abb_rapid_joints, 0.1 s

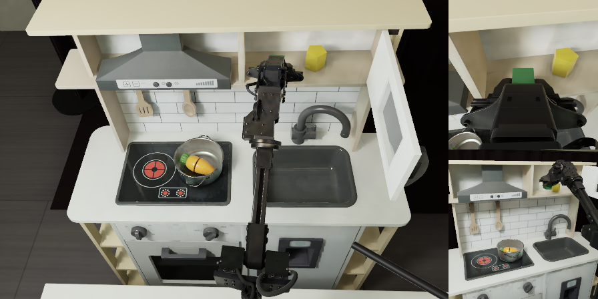R joints -9 -2 -30 -2 58 2, 386 -70 318, 88 -17 -43, -20 -98 -1, 26. Camera -200 12 830, 61 3 -79, -2 -100 -5
MoveAbsJ [-9.0,-2.2,-29.6,-2.3,57.8,2.4], vmax, fine, tool0;
g_MoveTo 25.8;

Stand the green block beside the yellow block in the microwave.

MoveAbsJ [-9.4,4.9,-36.4,-1.6,59.2,1.3], vmax, fine, tool0;
g_MoveTo 0.0;
